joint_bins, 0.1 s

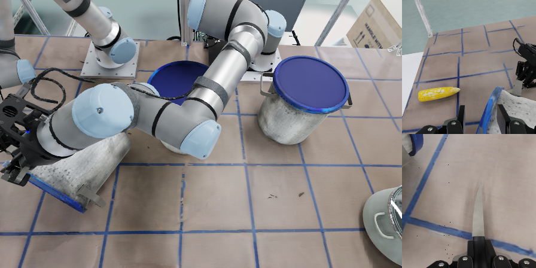R joints 39 -67 128 -165 -59 -62, 527 -606 29, 53 14 -84, 26 -97 0, 17. L joints -118 -147 -29 -58 46 54, 680 -362 340, 4 -81 -58, -99 5 -14, 40. Camera 867 4 795, -49 6 -87, 2 100 6

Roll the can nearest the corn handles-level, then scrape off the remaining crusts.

128 129 128 127 128 128 1 128 128 128 128 128 128 115
